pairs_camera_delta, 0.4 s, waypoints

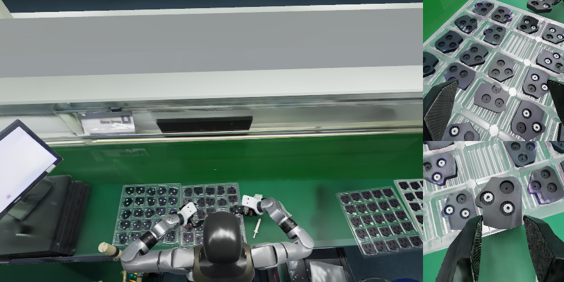R 148 326 1137, -63 30 71, 23 -81 54, 34. L -53 329 1101, 70 -4 71, 53 69 -49, 81. Camera 1177, -1 -56 -83

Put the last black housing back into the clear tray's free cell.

R: position x=-47 y=+0 z=+7 rotation rx=-1.0 ry=-5.8 rz=-10.0 grip=-10 | L: position x=+0 y=+0 z=+0 grip=+1
